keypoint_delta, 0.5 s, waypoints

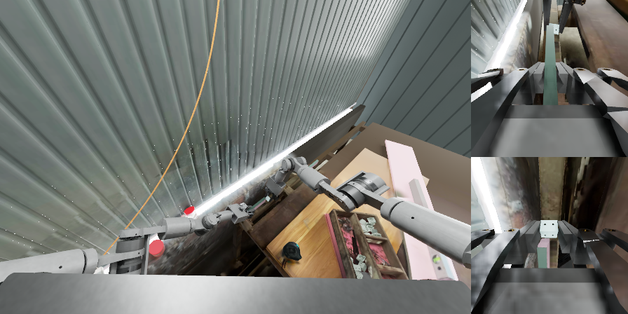R 225 908 573, -8 99 10, 62 13 -77, 27. L 103 901 486, 59 64 49, 64 -1 -77, 16. Base. Camera 907, 1 69 72, 100 -1 0

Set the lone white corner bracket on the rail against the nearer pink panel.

R495504496507501492494498508 L500500500494499506505499494 B500500500
